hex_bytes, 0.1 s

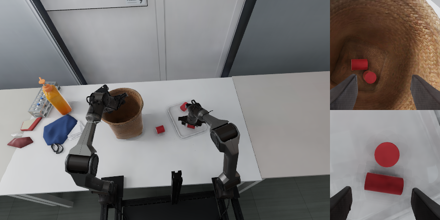R 140 1005 569, 3 99 16, 99 0 -14, 69. L -271 784 569, 6 87 50, 83 -32 45, 61. Camera 1057, -2 83 56, 100 3 0

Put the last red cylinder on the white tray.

7DB75B7E880D7FF7844A780080080080080080060F
